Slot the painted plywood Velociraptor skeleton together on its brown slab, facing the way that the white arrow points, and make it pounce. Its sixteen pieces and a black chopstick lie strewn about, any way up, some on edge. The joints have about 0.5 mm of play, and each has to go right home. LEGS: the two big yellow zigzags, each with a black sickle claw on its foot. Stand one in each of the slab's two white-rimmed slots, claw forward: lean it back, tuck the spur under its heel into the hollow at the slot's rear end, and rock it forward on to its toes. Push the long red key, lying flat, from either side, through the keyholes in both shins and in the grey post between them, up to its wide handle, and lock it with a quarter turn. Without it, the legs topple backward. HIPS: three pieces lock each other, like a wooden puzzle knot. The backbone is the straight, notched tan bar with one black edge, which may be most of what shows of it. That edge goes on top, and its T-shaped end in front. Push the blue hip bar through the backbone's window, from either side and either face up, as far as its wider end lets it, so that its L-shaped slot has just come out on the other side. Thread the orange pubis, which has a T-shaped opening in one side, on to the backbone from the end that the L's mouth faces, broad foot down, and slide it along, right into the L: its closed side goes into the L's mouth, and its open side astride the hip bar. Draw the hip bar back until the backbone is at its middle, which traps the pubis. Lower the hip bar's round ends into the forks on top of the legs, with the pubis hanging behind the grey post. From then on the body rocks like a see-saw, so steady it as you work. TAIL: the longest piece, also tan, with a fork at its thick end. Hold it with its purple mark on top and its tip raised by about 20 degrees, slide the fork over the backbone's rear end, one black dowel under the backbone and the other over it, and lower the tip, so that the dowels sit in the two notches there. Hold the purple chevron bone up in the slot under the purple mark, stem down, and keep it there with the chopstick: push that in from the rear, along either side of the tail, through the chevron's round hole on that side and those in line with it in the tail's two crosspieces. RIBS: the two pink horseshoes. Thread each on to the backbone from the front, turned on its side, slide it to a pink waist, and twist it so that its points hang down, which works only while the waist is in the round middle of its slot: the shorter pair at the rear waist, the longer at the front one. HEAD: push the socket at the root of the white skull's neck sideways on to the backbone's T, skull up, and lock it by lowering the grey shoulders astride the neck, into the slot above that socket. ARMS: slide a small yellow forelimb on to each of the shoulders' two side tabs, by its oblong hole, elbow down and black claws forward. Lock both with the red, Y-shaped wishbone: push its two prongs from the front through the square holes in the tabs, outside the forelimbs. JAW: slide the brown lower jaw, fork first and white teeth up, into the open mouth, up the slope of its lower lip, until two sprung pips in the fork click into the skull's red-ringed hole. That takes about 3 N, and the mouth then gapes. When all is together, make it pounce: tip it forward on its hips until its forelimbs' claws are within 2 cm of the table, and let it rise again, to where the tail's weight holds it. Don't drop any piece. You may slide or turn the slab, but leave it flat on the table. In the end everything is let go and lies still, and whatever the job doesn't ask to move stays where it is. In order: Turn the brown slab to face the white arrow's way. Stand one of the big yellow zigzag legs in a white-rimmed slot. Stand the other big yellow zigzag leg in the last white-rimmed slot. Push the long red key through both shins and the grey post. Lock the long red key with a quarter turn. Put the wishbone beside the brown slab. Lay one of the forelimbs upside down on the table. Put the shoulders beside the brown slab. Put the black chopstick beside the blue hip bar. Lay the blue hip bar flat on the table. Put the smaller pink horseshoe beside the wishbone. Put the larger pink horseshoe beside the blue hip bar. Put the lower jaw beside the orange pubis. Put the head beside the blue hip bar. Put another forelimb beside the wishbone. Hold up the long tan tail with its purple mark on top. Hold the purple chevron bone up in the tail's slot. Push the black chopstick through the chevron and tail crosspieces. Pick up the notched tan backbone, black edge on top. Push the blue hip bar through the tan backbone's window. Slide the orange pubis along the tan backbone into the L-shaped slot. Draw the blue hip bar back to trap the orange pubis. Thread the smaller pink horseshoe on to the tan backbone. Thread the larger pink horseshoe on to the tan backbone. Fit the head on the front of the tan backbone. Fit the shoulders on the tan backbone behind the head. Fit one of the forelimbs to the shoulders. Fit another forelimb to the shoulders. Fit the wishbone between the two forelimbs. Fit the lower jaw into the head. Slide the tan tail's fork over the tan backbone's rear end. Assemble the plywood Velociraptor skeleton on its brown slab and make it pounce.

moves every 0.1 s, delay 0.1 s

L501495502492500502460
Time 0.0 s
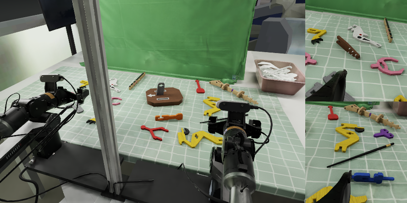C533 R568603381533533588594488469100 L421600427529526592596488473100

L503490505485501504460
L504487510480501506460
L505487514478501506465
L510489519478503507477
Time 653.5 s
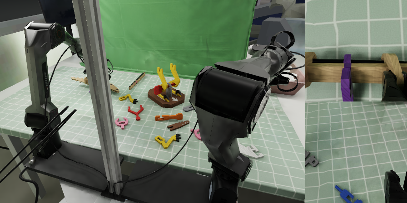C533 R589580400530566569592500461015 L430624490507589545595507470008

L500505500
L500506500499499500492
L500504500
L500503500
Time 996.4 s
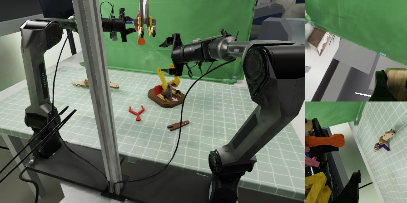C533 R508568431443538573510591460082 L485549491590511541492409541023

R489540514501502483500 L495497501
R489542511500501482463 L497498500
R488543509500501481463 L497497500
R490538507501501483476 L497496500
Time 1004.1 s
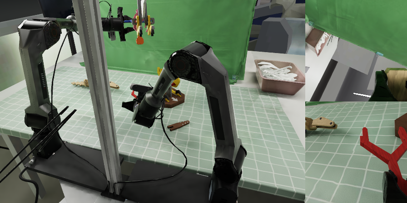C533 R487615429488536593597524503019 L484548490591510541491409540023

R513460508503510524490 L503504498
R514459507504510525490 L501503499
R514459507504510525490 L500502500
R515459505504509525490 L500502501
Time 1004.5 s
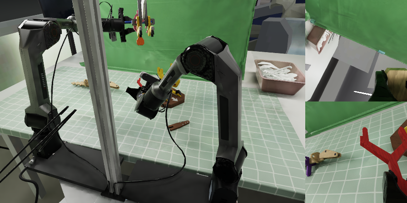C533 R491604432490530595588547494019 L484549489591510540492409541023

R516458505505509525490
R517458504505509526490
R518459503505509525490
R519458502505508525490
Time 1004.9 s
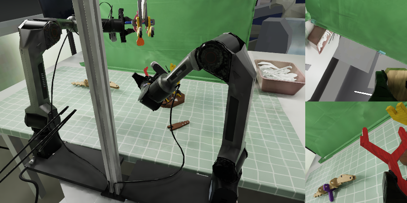C533 R495592434493524597572569488019 L485549489591510540492409541023

R520459502506508525490
R521459501506508526490
R521459500506508526490
R523459498506507525490
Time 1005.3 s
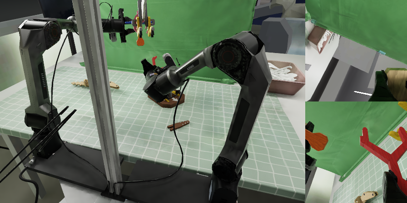C533 R501581434496517598550586487019 L485549489591510540492409541023

R524460497507507525490
R524461496507507525490
R524462495507506525490
R526461494507506525490
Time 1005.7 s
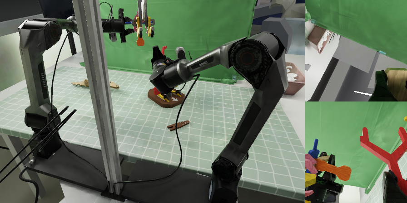C533 R508569434500510599524597490019 L485549489591510540492409541023

R526461493508506525490
R525462491508505526490
R525463491508505526490
R525464489508504526490
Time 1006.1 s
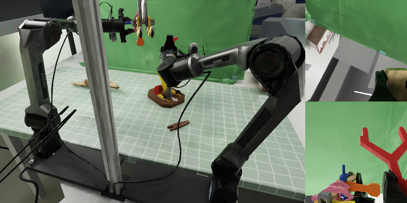C533 R515559432505503600497600497019 L485549489591510540492409541023

R525465489508504525490
R524466487508503525490
R523467487509503525490
R520468486509502525490
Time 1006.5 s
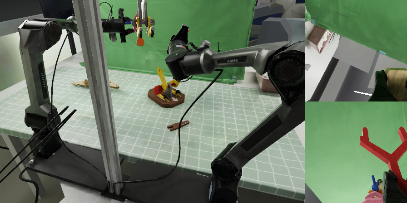C533 R522549429509497600470595505019 L485549489591510540492409541023

R519468486509501526490
R517469485508500526490
R515470484508499526490
R511473484508498526490
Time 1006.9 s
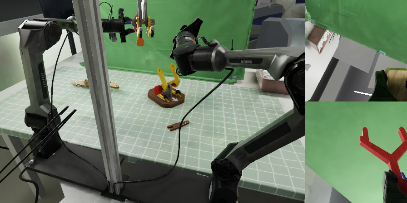C533 R527540425512492599446583514019 L485549489591510540492409541023

R507474484508497526490
R500476485507495526490
R496477486506494525490
R486480487504491525490
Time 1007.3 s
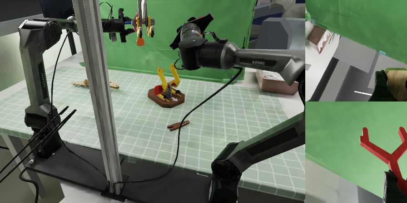C533 R529532422512487598426564518019 L485549489591510540492409541023

R478482487503489524490
R470484486501487524490
R465486486500486523490
R462488485499486523490
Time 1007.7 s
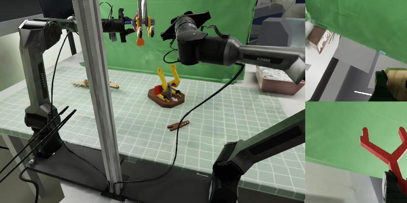C533 R521527418504487599410543509019 L485549489591510540492409541023

R460491485498486522490
R460492483497486522490
R459494482496486521490
R461494481495486520490
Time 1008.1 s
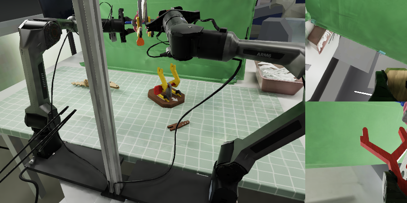C533 R508523412492488599402520495019 L485549489591510540492409541023

R465495481495487518490
R475495485496491515490
R484500498497495509490
R491503508498497504490
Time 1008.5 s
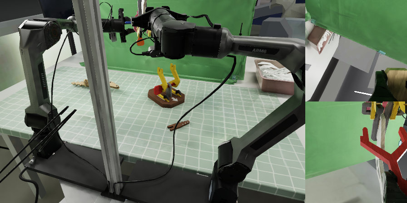C533 R498522407482490598402502482019 L485549489591510540492409541023

R493505512
R493503508
R492502507
R493501507
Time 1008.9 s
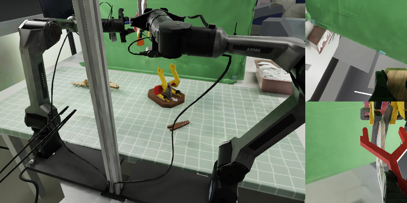C533 R497524411483491598401500483019 L485549489591510540492409541023

R494501507
R493501507
R493500507
R493500507
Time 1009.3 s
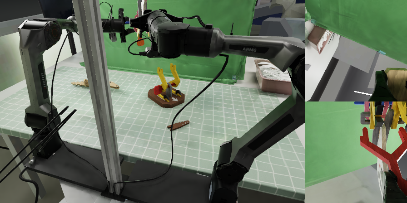C533 R497525413483492598401500483019 L485549489591510540492409541023

R494499504
R495498501
R495497499
R495497499
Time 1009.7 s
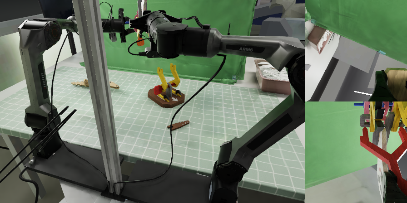C533 R496525415483492598402500482019 L485549489591510540492409541023

R495497499
R495497499
R496498499
R498498499
